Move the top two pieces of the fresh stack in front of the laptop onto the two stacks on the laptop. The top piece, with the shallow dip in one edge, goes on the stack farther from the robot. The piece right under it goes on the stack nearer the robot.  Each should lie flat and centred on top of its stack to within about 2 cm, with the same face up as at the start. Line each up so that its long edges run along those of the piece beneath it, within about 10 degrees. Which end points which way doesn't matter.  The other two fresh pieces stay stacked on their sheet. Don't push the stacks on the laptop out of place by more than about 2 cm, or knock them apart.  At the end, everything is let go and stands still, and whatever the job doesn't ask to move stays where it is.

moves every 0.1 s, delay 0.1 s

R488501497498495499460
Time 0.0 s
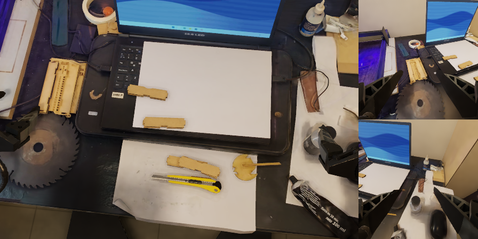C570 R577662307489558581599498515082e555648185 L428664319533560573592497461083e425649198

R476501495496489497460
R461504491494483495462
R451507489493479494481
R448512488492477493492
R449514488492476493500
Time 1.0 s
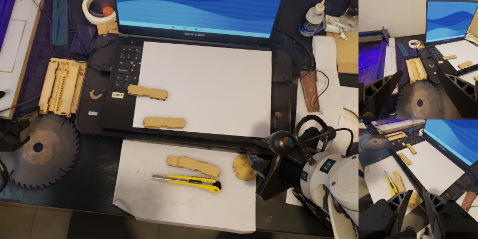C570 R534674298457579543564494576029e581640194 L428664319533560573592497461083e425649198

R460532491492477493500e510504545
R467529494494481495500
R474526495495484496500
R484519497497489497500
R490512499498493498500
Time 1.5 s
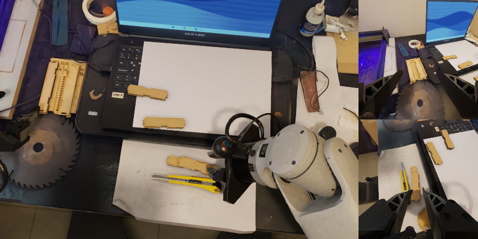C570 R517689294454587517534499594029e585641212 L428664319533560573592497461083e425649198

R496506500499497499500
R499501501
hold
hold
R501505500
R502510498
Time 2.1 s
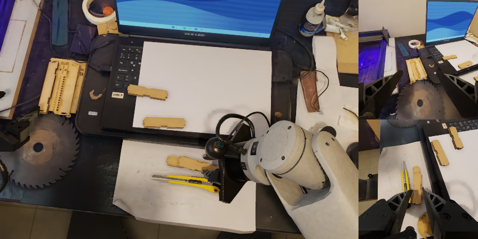C570 R516691294454588514530500595029e585641215 L428664319533560573592497461083e425649198

R502513497
R501512499
R501509500
R500507499
R500504499
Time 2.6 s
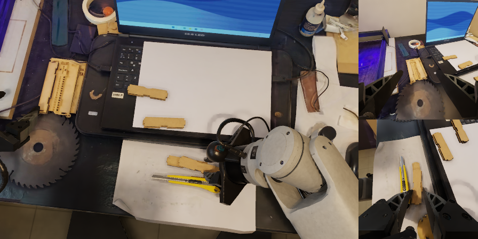C570 R517696293454588515530500595029e584642214 L428664319533560573592497461083e425649198

R499503499
R499502499
hold
hold
hold
hold
R500501500
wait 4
R500500500500499500495
R500500500500499500495
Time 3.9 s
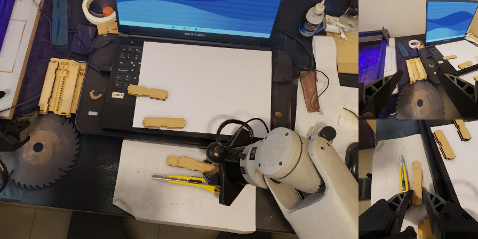C570 R516697293454588514530500595028e584642214 L428664319533560573592497461083e425649198

R500500500500500500495
R501500500500500500495
R501500500500500500495
R501500500500500500495
R501500500500500500495
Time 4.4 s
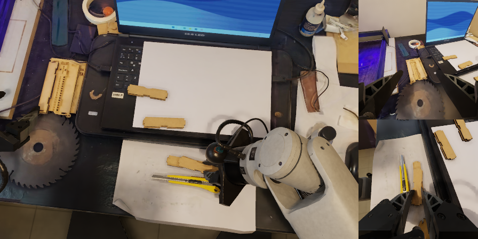C570 R516697293454588514529500596021e584642214 L428664319533560573592497461083e425649198

R501500500500500500495
R501494500500501499508
R501489500
R500480501
R500474502
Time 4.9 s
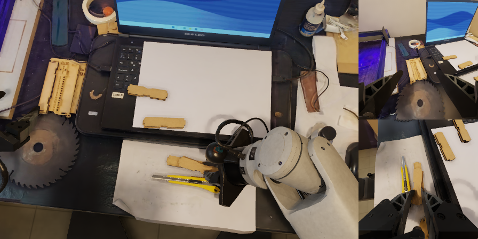C570 R516695292455588514530501595021e585642214 L428664319533560573592497461083e425649198

R500482503
R500493503
R501498501
R501498501
R500498501
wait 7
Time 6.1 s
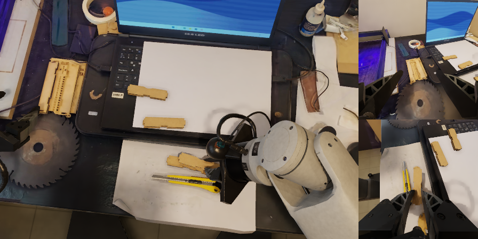C570 R516689293455588514530500595021e586641217 L428664319533560573592497461083e425649198

hold
R495494508500499500500
R489489516500498500500
R481488529500497500500
R475488536500496500500
R472490541501496500500e486496553
R472493542501497500500e485493552
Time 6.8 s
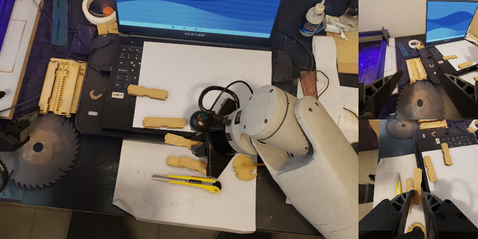C570 R508684305454588511525501597021e581642233 L428664319533560573592497461083e425649198

R474497542500497500500
R472498541500496500500
R472501540500496499500
R472503540500496500500
R479509531e479488529
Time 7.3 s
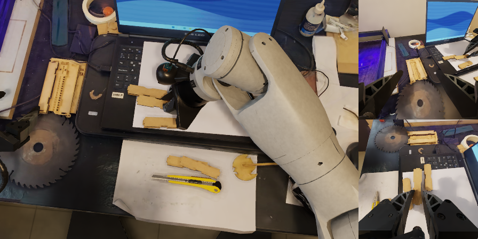C570 R493683326453588508518500598021e570639255 L428664319533560573592497461083e425649198

R486513522e486489520
R496514511
R498511503
R500509500
R499508498
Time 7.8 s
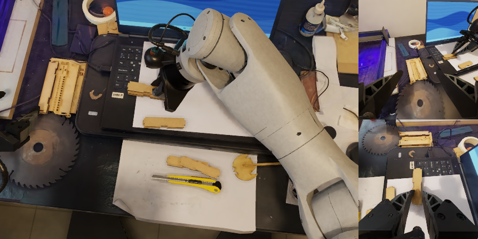C570 R489688334453588508517500599021e564636263 L428664319533560573592497461083e425649198

R499506498
R499504498
R499503499e503496503
R499503499e503496503
R502502501
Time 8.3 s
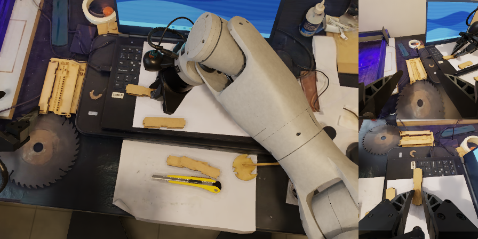C570 R488689333452587508517501599021e564636263 L428664319533560573592497461083e425649198

hold
hold
R500501500500500499514
R500501500500500499507
R501498499
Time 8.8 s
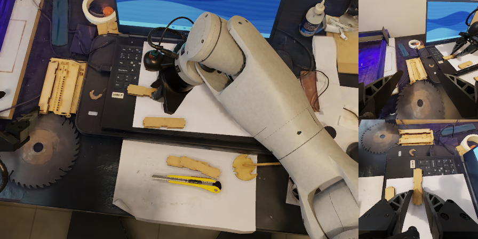C570 R488689334453588508517500599030e565635263 L428664319533560573592497461083e425649198

R501496499
R506492492
R511488485
R519490473500502501500
R524492464500505501500
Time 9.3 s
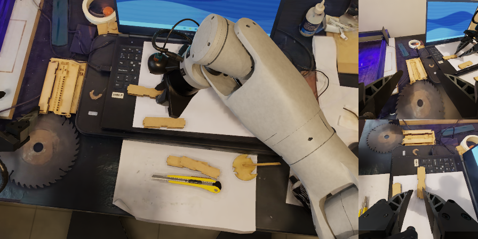C570 R493685327453588509518500598028e571635258 L428664319533560573592497461083e425649198

R527496460500506500500e536502462
R526498459500505500500e533500460
R527502459500505500500
R526504459500505501500
R527508460500506500500
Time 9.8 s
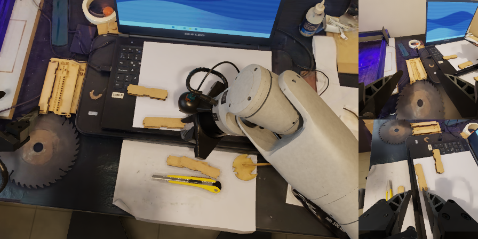C570 R506684309454588513528500596028e585636240 L428664319533560573592497461083e425649198

R527511460500506500500
R520514467499504500500
R515517475499503500500
R508514486
R504511492
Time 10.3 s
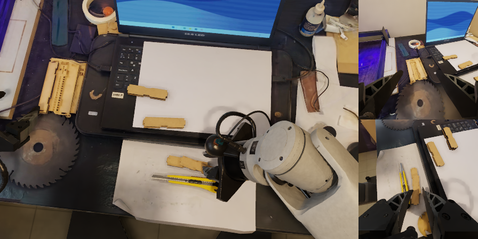C570 R516690294455588517536500593028e593634219 L428664319533560573592497461083e425649198

R501505498
R501503500e497504497
Re497504497
hold
hold
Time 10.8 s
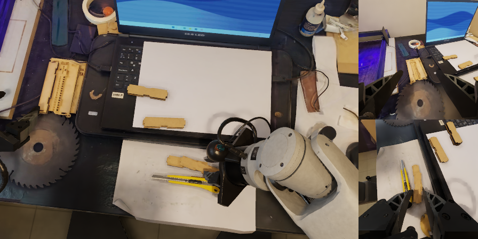C570 R517692293455588517536500593028e592635217 L428664319533560573592497461083e425649198

hold
R501506500
R501510500
R500512499
R499512498
R499509498
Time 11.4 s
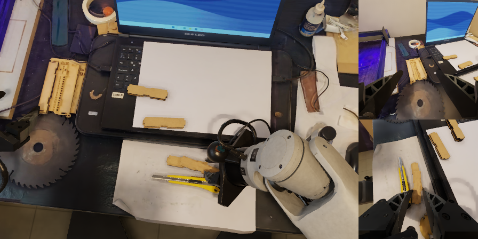C570 R517696293455588517536500593028e592635216 L428664319533560573592497461083e425649198

R500506499
R500504499
R500503499
R499502499
hold
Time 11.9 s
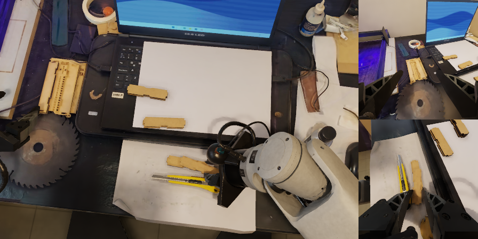C570 R517698293455588517536500593028e591636216 L428664319533560573592497461083e425649198

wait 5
R500500500500500500495
R500500500500500500495
R500500500500500500495
R500500500500500500495
R500500500500500500495
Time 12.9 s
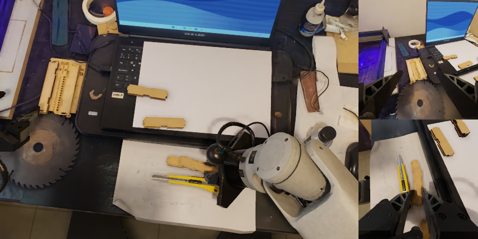C570 R517698293455588517536500593022e591636216 L428664319533560573592497461083e425649198

R500500500500500500495
R500500500500500500495
R500500500500500500495
R500494500500500500508
R500489500
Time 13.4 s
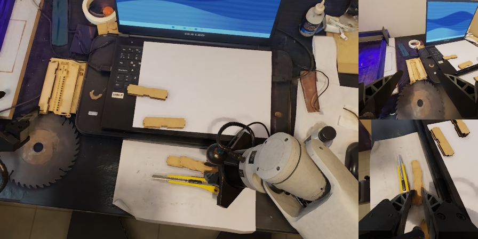C570 R517698292455588517536500593021e591636216 L428664319533560573592497461083e425649198

R500478501
R501472502
R500481503
R500493503
R500498501
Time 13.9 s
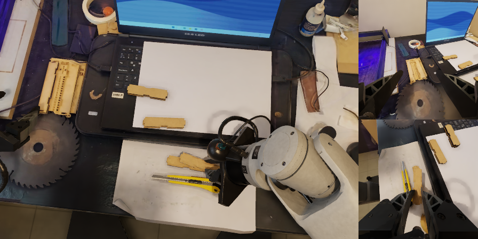C570 R517690293455588517536500593021e593634218 L428664319533560573592497461083e425649198

R500498500
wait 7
R495492507500497500500
R489485515500493500500
R479484530501489500500
R471486538501486500500
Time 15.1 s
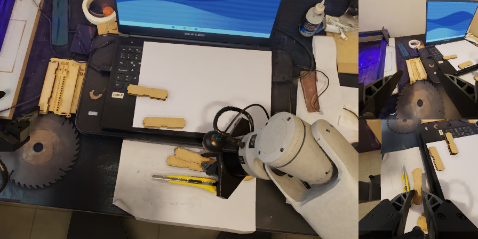C570 R513686296454588513529501596021e591634225 L428664319533560573592497461083e425649198

R468491543501485500500
R469498544501485499500
R477507534501489499500
R484512524500493499500
R493514511499497499500
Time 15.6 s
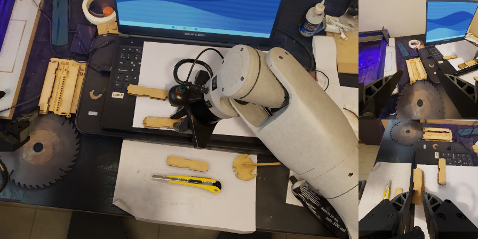C570 R499684315452588502505500600021e580635250 L428664319533560573592497461083e425649198

R498512504e501495505
R501510500e506494502
R503507500
R501504501
R500503501
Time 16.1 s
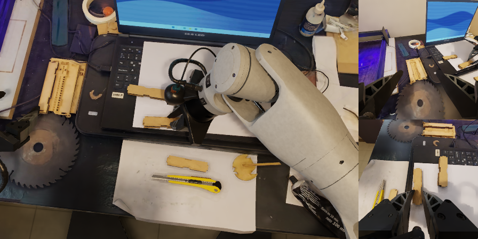C570 R498689316452588501504501600021e579634254 L428664319533560573592497461083e425649198

hold
hold
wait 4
R500500500500500500514
R500499500500500500511
R501495500500500500505
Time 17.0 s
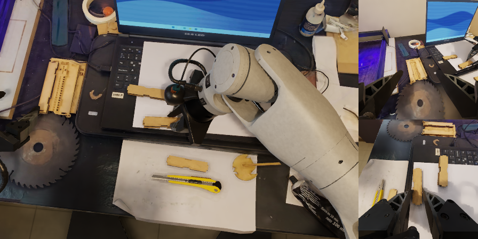C570 R498689316452588501504501600029e579633254 L428664319533560573592497461083e425649198

R501492500
R508479500
R515468501e519481502
R526465503e525476499
R534470502
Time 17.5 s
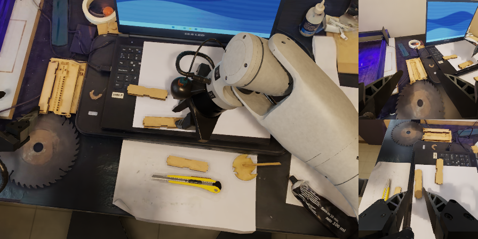C570 R502680316452588500503502600032e583629254 L428664319533560573592497461083e425649198

R522483501
R506493502
R499498499
hold
hold
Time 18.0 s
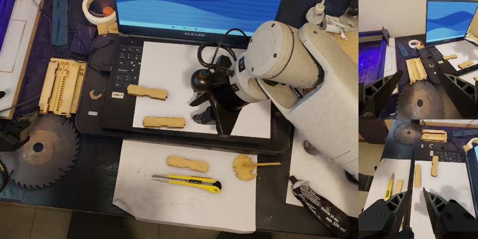C570 R509675316453588501504501600032e588625253 L428664319533560573592497461083e425649198

hold
hold
hold
hold
hold
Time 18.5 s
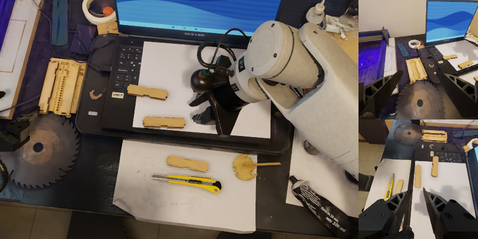C570 R509674316452588501503501600032e589625253 L428664319533560573592497461083e425649198

hold
hold
hold
hold
hold
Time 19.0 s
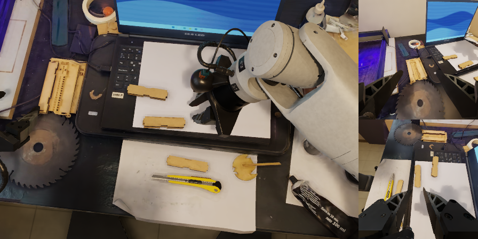C570 R509674316452588501503501600032e589625253 L428664319533560573592497461083e425649198

done
